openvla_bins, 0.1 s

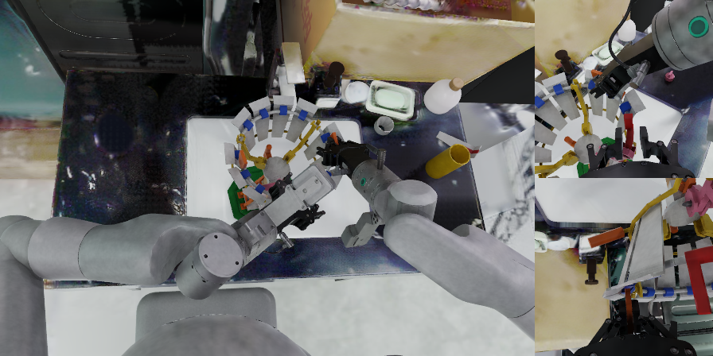R 125 -65 751, -24 -45 86, -97 14 -20, 6. L 71 25 699, 57 -35 74, 64 76 -14, 21. Camera 881, 15 -30 -94

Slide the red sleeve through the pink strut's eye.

128 128 128 128 128 128 0 128 127 129 128 128 128 78
